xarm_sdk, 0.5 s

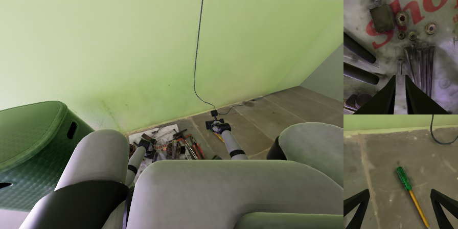R 581 -283 186, 73 -13 -68, 3 -98 22, 89. L 370 234 31, 12 -4 -99, -27 -96 1, 13. Base. Camera 61 61 816, 70 0 -71, 0 -100 0
right.set_servo_cartesian([580.7, -283.2, 185.7, 162.0, -44.8, 14.7])
right.set_gripper_position(842)
left.set_servo_cartesian([369.7, 233.7, 30.9, 179.4, -7.3, -15.8])
left.set_gripper_position(127)
base.move(0.0, 0.0, 0.0)

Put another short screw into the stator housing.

left.set_servo_cartesian([373.4, 232.6, 19.8, 179.5, -7.5, -15.8])
left.set_gripper_position(117)
base.move(-0.1, 0.1, 0.0)
